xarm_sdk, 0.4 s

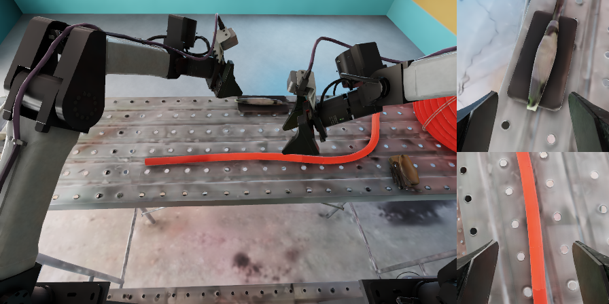R 334 -128 97, 11 82 -57, 98 -17 -6, 73. L 542 -11 91, 24 -91 -34, -96 -27 2, 69. Camera -7 24 511, 58 -2 -81, -1 -100 2
right.set_servo_cartesian([334.4, -128.2, 96.6, -174.3, -55.2, 75.7])
right.set_gripper_position(716)
left.set_servo_cartesian([542.4, -10.6, 91.4, 176.0, -70.2, -70.7])
left.set_gripper_position(676)

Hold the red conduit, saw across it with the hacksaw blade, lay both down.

right.set_servo_cartesian([338.1, -112.5, 95.0, -177.4, -58.9, 84.1])
right.set_gripper_position(703)
left.set_servo_cartesian([547.0, -30.5, 87.5, 187.5, -73.8, -88.2])
left.set_gripper_position(662)
